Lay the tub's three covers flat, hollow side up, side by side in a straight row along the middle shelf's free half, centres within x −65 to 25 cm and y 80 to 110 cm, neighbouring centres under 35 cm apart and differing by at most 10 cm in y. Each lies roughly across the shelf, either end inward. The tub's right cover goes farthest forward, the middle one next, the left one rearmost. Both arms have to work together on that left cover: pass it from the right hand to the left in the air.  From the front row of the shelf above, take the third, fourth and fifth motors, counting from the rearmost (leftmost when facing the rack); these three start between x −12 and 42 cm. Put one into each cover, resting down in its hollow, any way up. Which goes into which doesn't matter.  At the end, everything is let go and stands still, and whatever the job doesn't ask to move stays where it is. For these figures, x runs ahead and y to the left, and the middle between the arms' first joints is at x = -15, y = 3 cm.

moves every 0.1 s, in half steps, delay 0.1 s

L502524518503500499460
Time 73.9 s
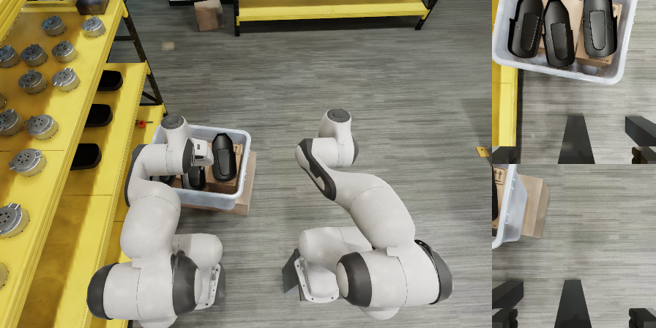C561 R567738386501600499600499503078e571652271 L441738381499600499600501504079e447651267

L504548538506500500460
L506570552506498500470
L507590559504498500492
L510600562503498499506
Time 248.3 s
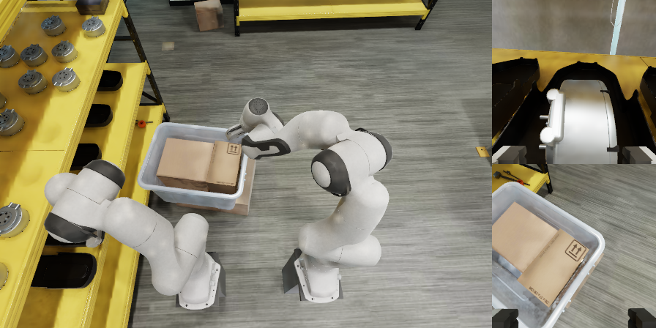C561 R496756437484594530588500547076e564653341 L319797340416552485483500599067e396664319

hold
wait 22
L520488504
L542476508
L569462510
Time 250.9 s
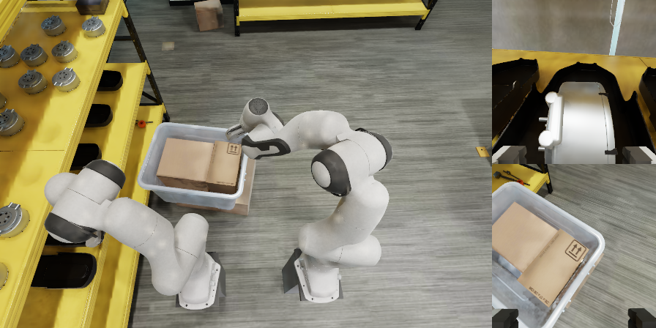C561 R496756437484594530588500547076e564653341 L320797341416553486483500599067e398663319

L591446510
L588438505
L594430501
L598428496498498506500
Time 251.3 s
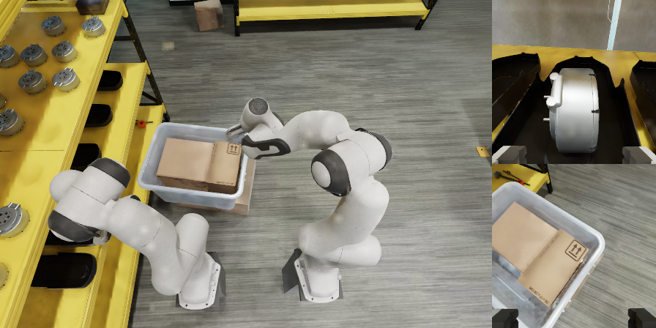C561 R496756437484594530588500547076e564653341 L330795343418555487484500599067e403659319

L605430494497498507500
L586440493497498507500
L586438499499496504512
L585434508500494500512
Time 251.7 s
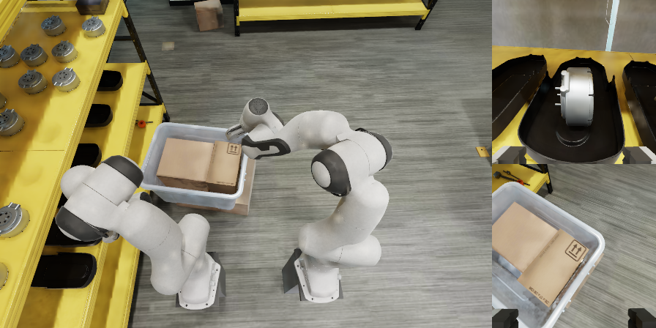C561 R496756437484594530588500547076e564653341 L342789343418555486484500599070e413653317

L590430516501494496508
L576438515
L567426537506492485500
L561418558508486473500
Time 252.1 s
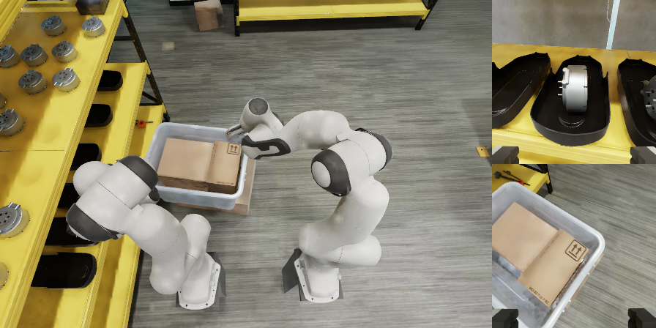C561 R496756437484594530588500547076e564653341 L352784347421560484481501598077e423649315

L548402581512484464500
L533386592515486461500
L519364561515496467500
L514348525513502473500
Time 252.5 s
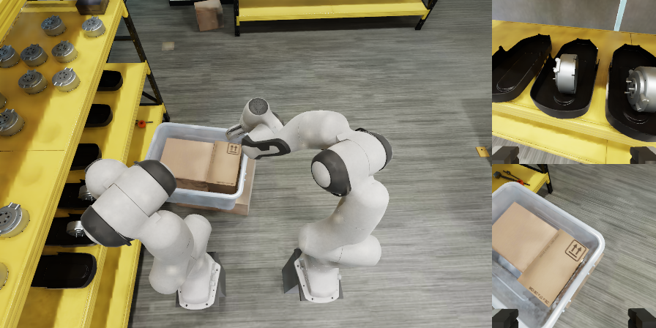C561 R496756437484594530588500547076e564653341 L357771360439577481473502596077e436646309

L511344472508512484500
L516344433507518494500
L523352408507520498500
L533360399506522500500
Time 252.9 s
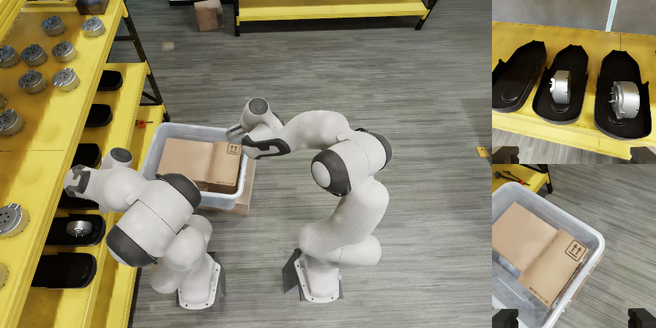C561 R496756437484594530588500547076e564653341 L353748356444582486481503598077e453646296

L537364401506522500500
L538368403507522498500
L536372409508522497500
L532376414509524495500
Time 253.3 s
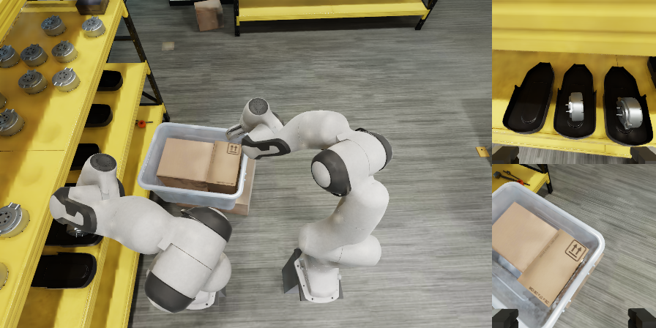C561 R496756437484594530588500547076e564653341 L352726341442581492492504600077e470652278

L517380423508520490500
L501378432508518486500
L474380445508512480500
L453382456508508475500
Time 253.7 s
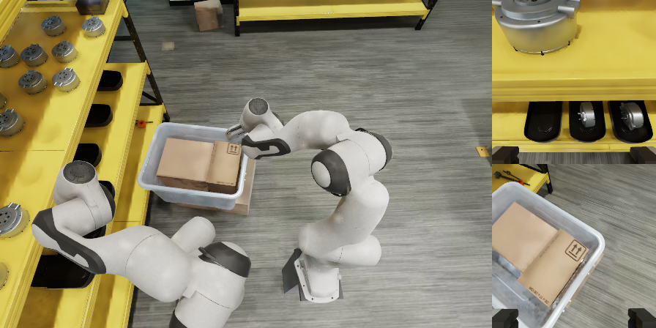C561 R496756437484594530588500547076e564653341 L351706327444583498501503600077e477660264

L430390470506500468500
L412398483504496463500
L426438501501496470500
L446474517500498478500
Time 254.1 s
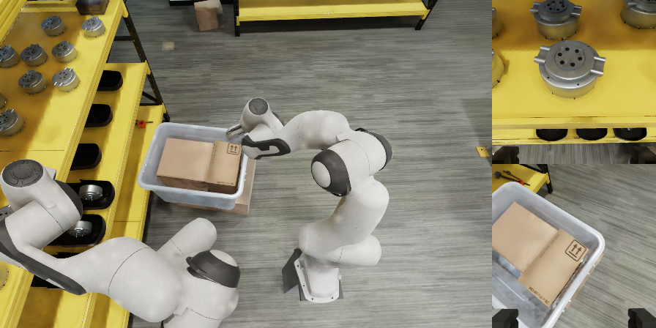C561 R496756437484594530588500547076e564653341 L342688319453588500500500600077e471658262

L471504525500500485500
L491516522501500487500
L503514514503500488500
L509508510504500491500
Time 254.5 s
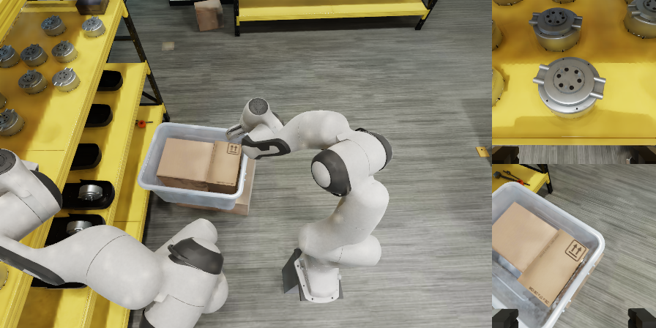C561 R496756437484594530588500547076e564653341 L337688322457590498499502600077e464654266

L506504507505502493500
L502504505
L501502503
hold
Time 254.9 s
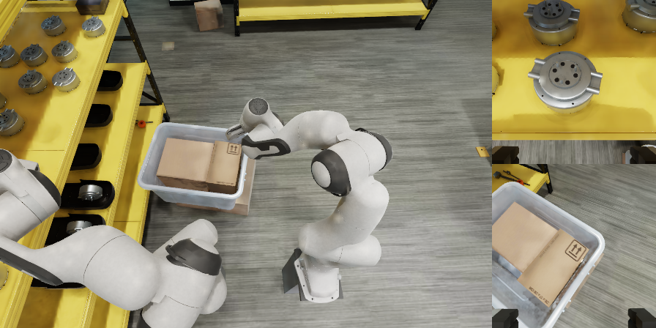C561 R496756437484594530588500547076e564653341 L338688322459591500500500600077e463654265

hold
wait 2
L474510496499500502500
L445520491500500504500
L426526490500500506500
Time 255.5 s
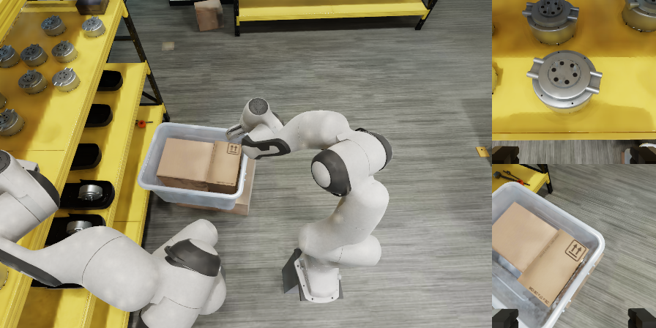C561 R496756437484594530588500547076e564653341 L336689322459591501500499600077e462654266

L407532489497498507500
L399534490494498509500
L402530492494498509500
L397526494493498508500
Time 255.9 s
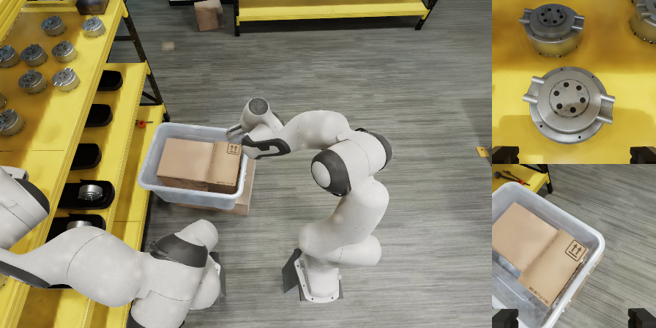C561 R496756437484594530588500547076e564653341 L325693320457590502500497600077e455651269

L394520495493500506500
L419512498493500506500
L422508502496500505500
L421506505
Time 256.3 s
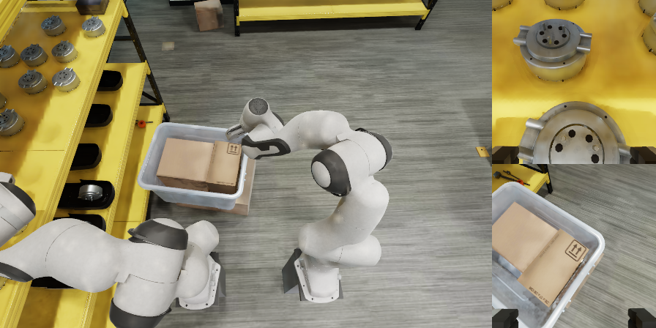C561 R496756437484594530588500547076e564653341 L313696319456590500500500600077e447648275

L412506504
L405506501
L426510501
L449512504495498502500
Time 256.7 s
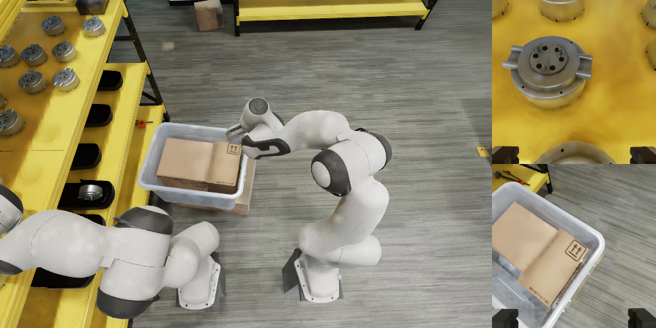C561 R496756437484594530588500547076e564653341 L303696319456590502501498600077e440647281

L471514504
L483516504
L489528500506500496500
L492540499513500488500
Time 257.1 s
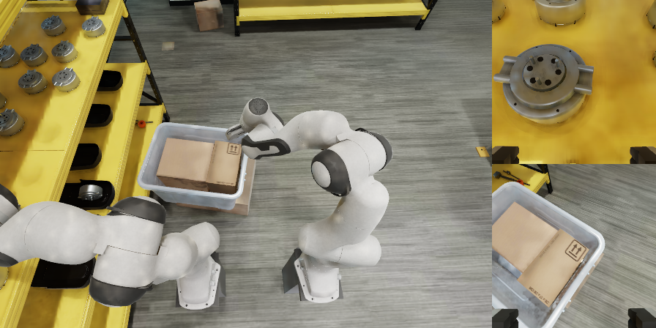C561 R496756437484594530588500547076e564653341 L300698320456590501500499600077e436646285

L492550499517500483500
L493556497516500481500
L507542498508498486500
L522526500500498494500
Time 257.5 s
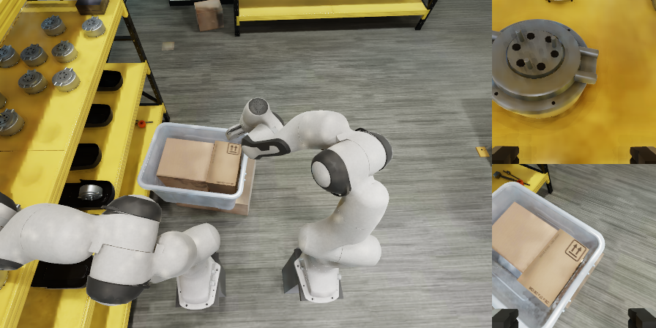C561 R496756437484594530588500547076e564653341 L301705319465593510501490599077e434646286

L536512501
L547508501
L546506499
L550504494
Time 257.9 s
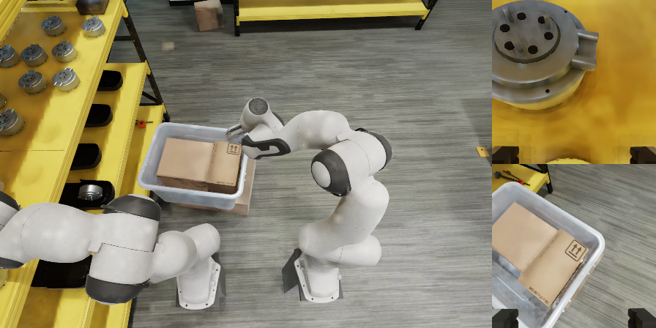C561 R496756437484594530588500547076e564653341 L303706321467594509501491600077e435646285

L551502490
L552502488
L549504491e544504464
L541502495496496500500e537502478
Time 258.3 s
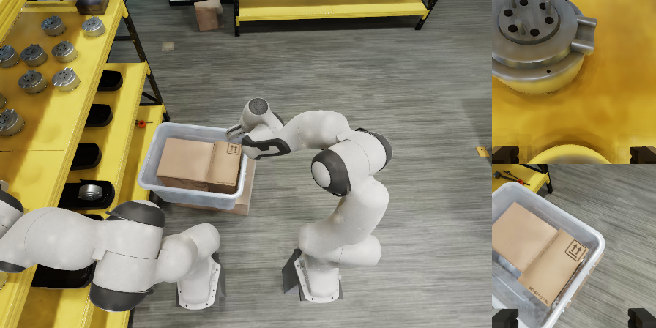C561 R496756437484594530588500547076e564653341 L307706320467594509501491600077e437646283

L534502496487496501500
L533506498480496501500
L533508498477496499500
L532510500475494499500
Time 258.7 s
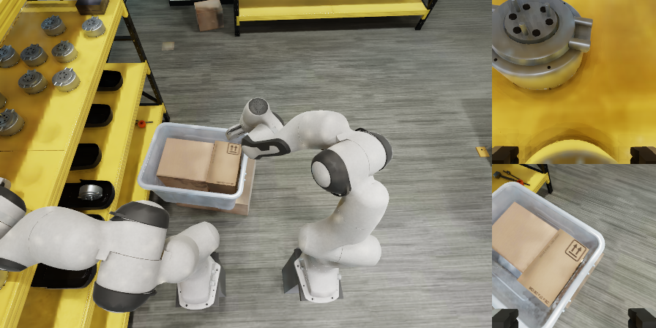C561 R496756437484594530588500547076e564653341 L307704320464593503502498600078e439646283

L530510499473494498500
L530512499472494495500
L528516500470494495500
L522516498469492496500
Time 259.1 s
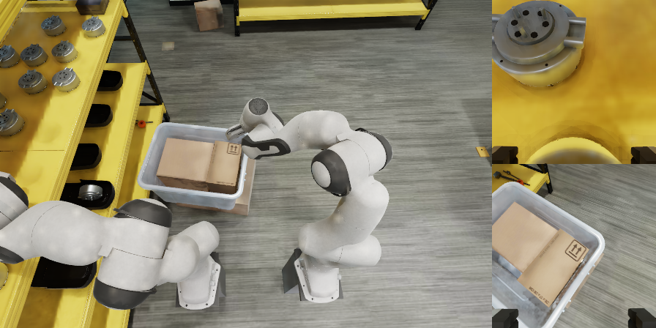C561 R496756437484594530588500547076e564653341 L311704321466594492503510599078e440646284

L510508497469492503500
L502506494477492504500
L498506493483494504500
L495506490490494505500
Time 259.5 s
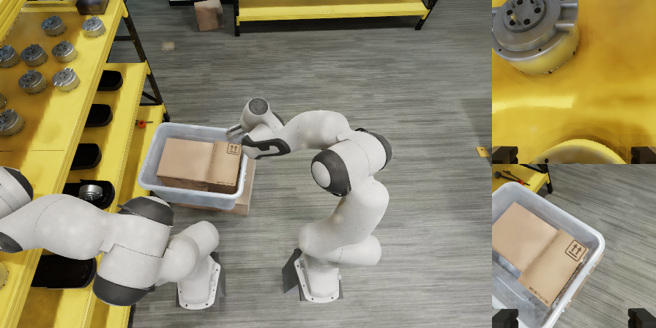C561 R496756437484594530588500547076e564653341 L313704322467593483503519598078e440646285

L494506489491492505500
L494506489491492505500
L494506489491492505500
L495508491494494504500
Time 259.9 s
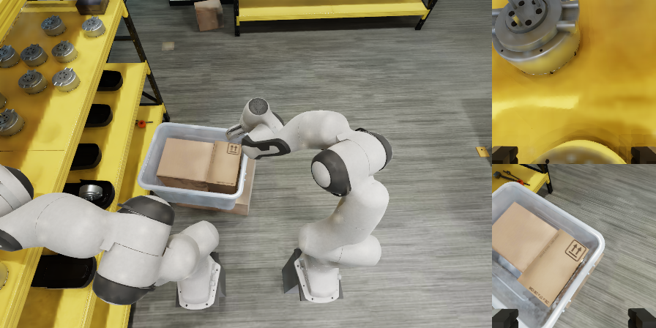C561 R496756437484594530588500547076e564653341 L312704322466592481501521598078e440646286

L496508494
L499506497
L501502498
hold
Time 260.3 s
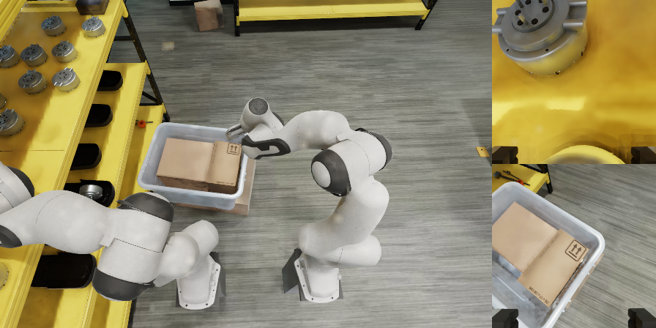C561 R496756437484594530588500547076e564653341 L312705321466591478499523597078e440645287

L514502501511502500500
L527502502519502501500
L539504505526502499500
L547502506530502499500
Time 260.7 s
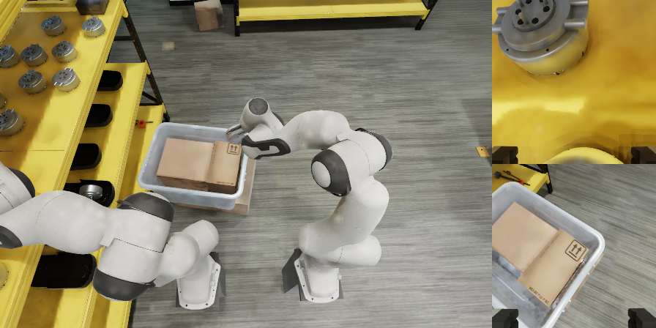C561 R496756437484594530588500547076e564653341 L312706321465592479498521598078e440645286

L552500505530502499500
L546498503527504498500
L546500503525504497500
L543500504525504497500
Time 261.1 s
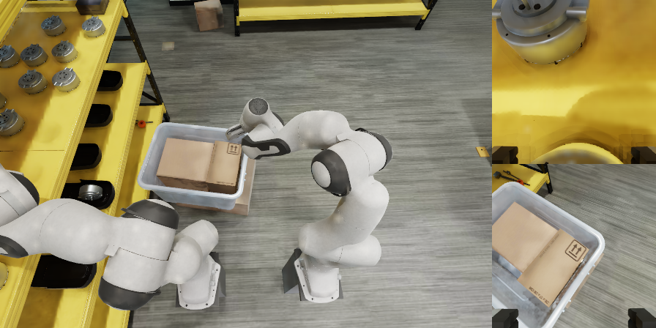C561 R496756437484594530588500547076e564653341 L315706321465593486498514599078e443646283

L543502506525504497500
L543502506527504498500
L540502507525504497500
L536502506521502495500
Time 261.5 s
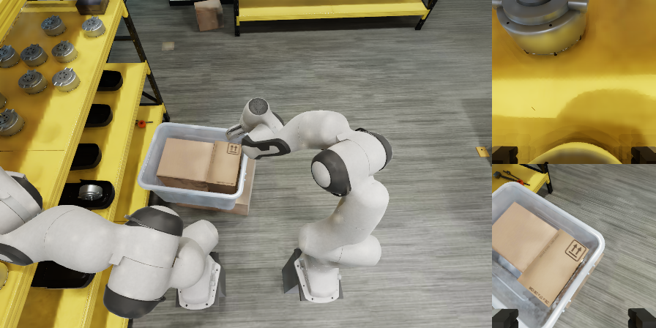C561 R496756437484594530588500547076e564653341 L318706321464593492498508600079e446647280

L530502505517502496500
L526502506515502495500
L523502507514502497500
L523502507514502497500
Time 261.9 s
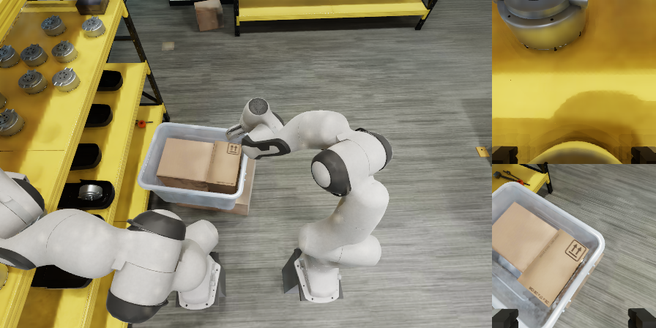C561 R496756437484594530588500547076e564653341 L319706321465593494498505600079e447647277

L521502506512504496500
L517502505510504497500
L509500504505504498500
L503500503
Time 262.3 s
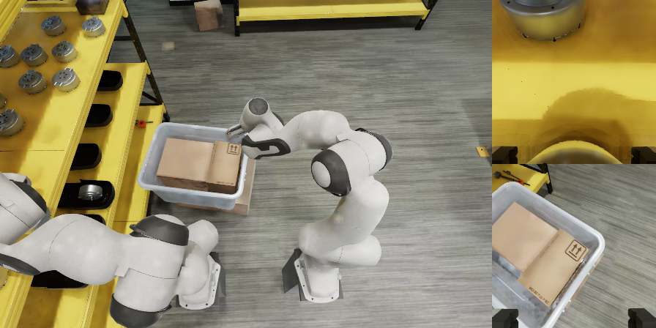C561 R496756437484594530588500547076e564653341 L322706321466594499498500600079e449648275

L499500504
L495500502
L495500502
L495498502
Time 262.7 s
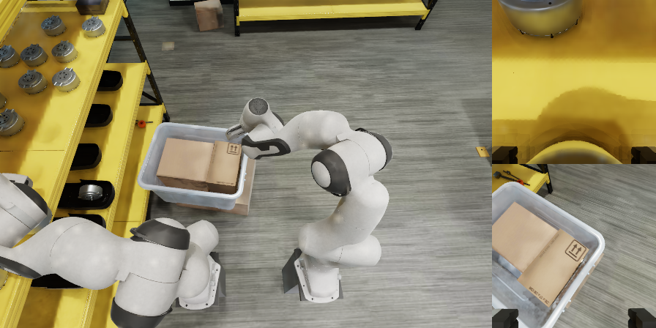C561 R496756437484594530588500547076e564653341 L322706321466594501500499600079e449648274

L495498502
L496498500
L496498500
L494498500
L494498500
L494498500
L494498500
L494498500
L494498500
L494500500
L496500499
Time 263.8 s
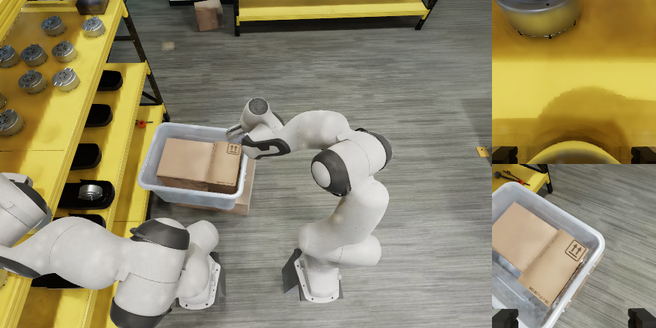C561 R496756437484594530588500547076e564653341 L322706322466594500500500600079e449648274

L496502499
hold
hold
hold
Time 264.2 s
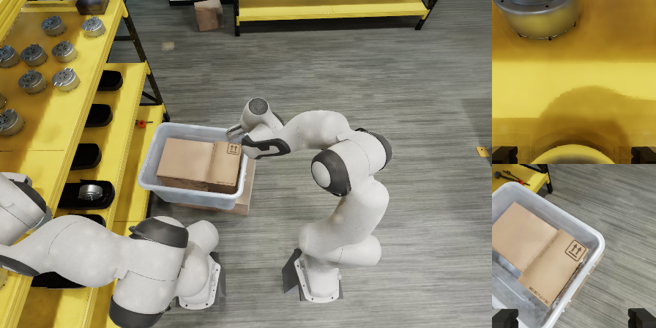C561 R496756437484594530588500547076e564653341 L322706322466594500500500600079e448648275

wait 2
L494482498
L490466498
L490442498
L493426502
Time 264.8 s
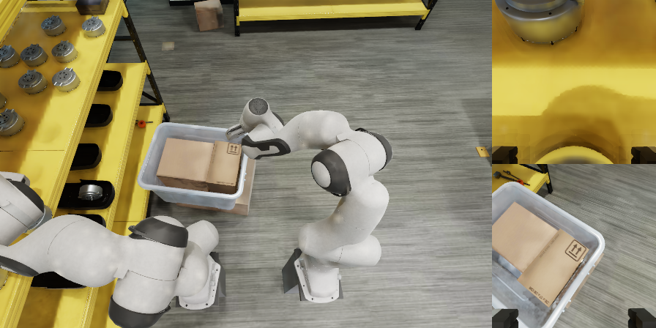C561 R496756437484594530588500547076e564653341 L321703321466594500499500600079e448648275

L525434512490506505500
L555448519479510509500
L564468519479510511500
L582486511475510514500
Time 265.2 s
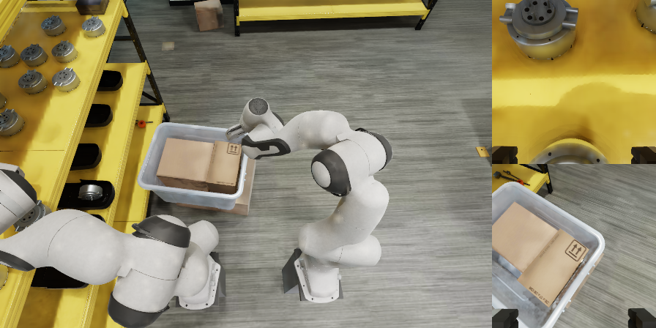C561 R496756437484594530588500547076e564653341 L323694325465594495504507600079e450648275

L596500501474508518500
L608510497473508519500
L617516499470510521500
L621516498468512522500
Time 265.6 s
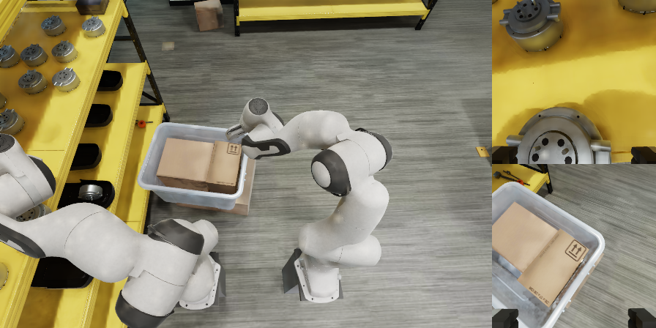C561 R496756437484594530588500547076e564653341 L335695328461590483509522597079e456650273

L607514495472512523500
L599514494468514526500
L594516492463514528500
L581516487458516531500
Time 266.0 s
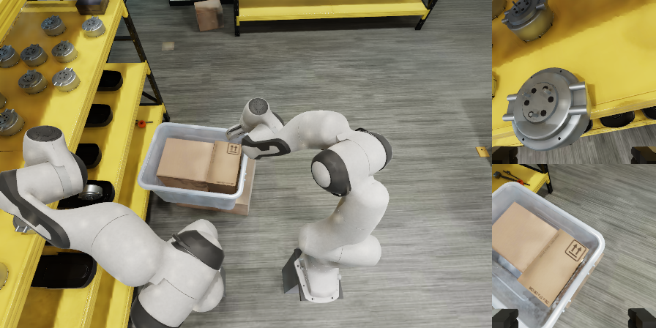C561 R496756437484594530588500547076e564653341 L348697331453583471516540590079e464653269

L566516485455516532500
L543514478455518532500
L523512475455518532500
L509510471455518532500
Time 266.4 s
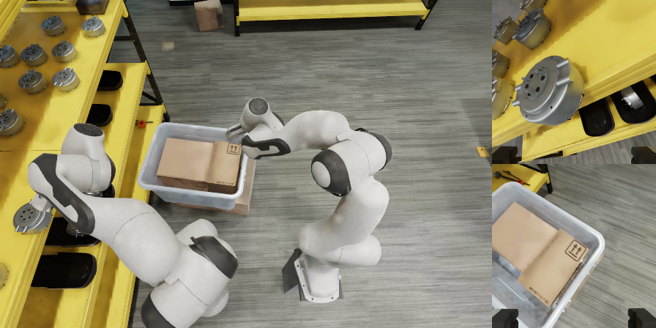C561 R496756437484594530588500547076e564653341 L354699332441569459519562576079e469654268

L503510471454520529500
L500508472454520529500
L499508476452522529500
L496506477452524529500
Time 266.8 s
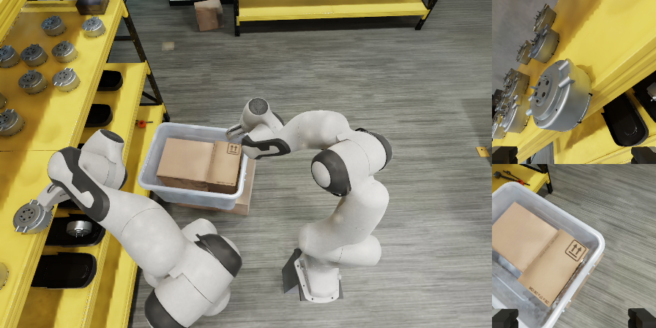C561 R496756437484594530588500547076e564653341 L353701329430551450517580558079e471654270

L495508481450524528500
L496508483451526526500
L495510485451526526500
L494510487452526524500
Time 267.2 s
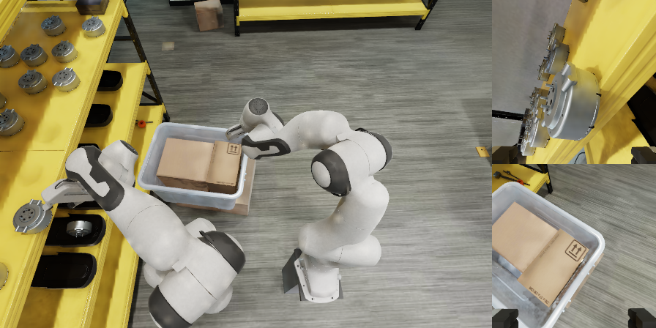C561 R496756437484594530588500547076e564653341 L351702327420529448512593534079e473654272

L494512489452526524500
L498510493465520518500
L498512493466518517500
L495510496462520520500
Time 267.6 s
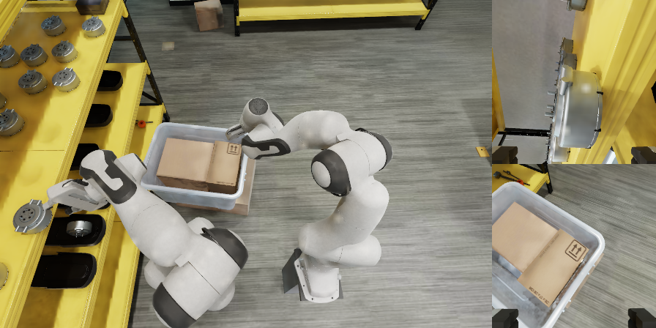C561 R496756437484594530588500547076e564653341 L350703326414512451506599514079e474654273

L497508497468518515500
L501510498479512511500
L502508501489510506500
L503504503493508506500
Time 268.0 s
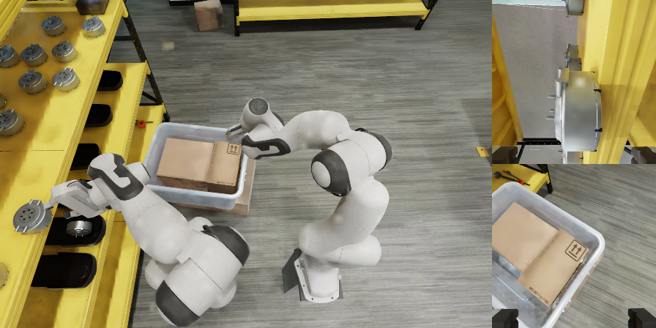C561 R496756437484594530588500547076e564653341 L349704325411503454502600502079e475654274

L501502503495508507500
L501504503496508505500
L502506501499506504500
L504504500
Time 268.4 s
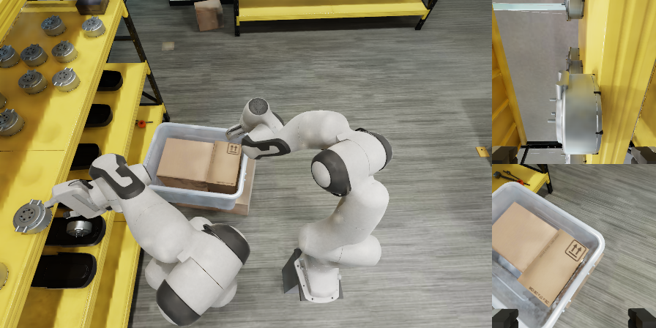C561 R496756437484594530588500547076e564653341 L349704326410501456502600499079e475654275

L504500500
L504498500
L503498499
L503496497
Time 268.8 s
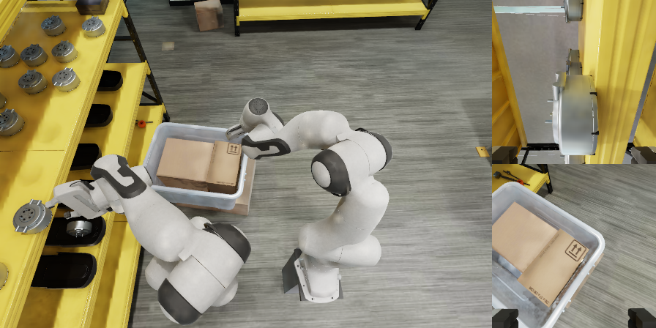C561 R496756437484594530588500547076e564653341 L349705326410500457500600499079e476654275

L503496497
L503496497
L503496497
L503496497
L503498497
hold
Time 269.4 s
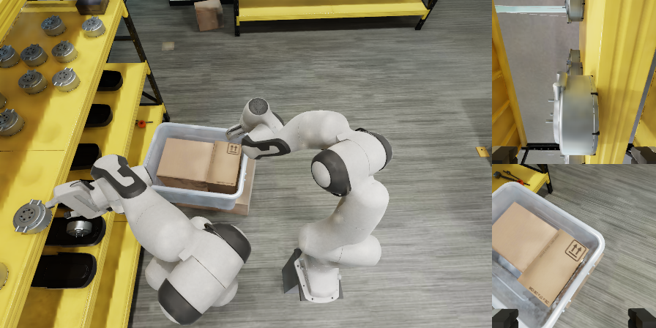C561 R496756437484594530588500547076e564653341 L349704326410500457500600500079e476654275

hold
hold
hold
hold
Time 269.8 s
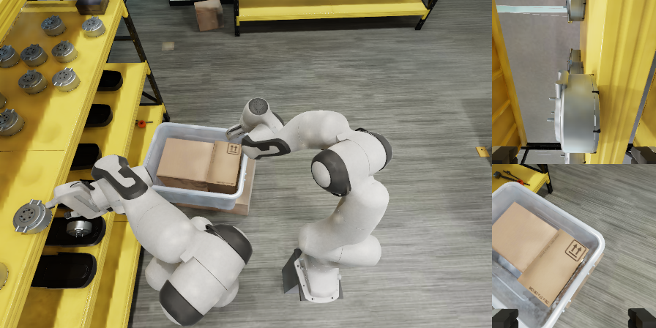C561 R496756437484594530588500547076e564653341 L350704325410500457500600500079e477655275

L482500491
L469498486
L461498480
L460500482
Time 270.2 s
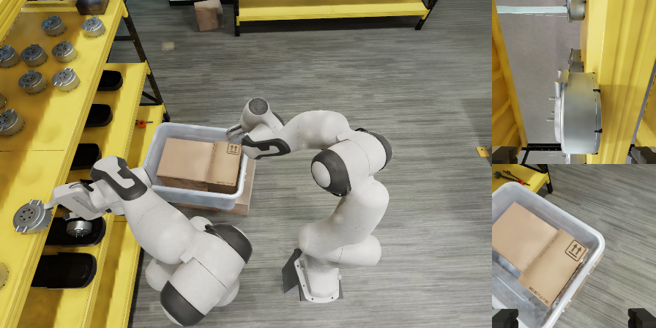C561 R496756437484594530588500547076e564653341 L348704323409499458500600499079e477655275

L459498488
L461500495
L461500500
L459502501
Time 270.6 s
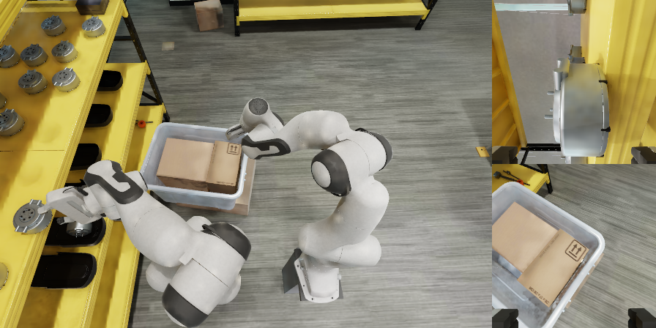C561 R496756437484594530588500547076e564653341 L345703321409499458499600500079e477655275

L459504501
L457506500
L458510503
L461510506
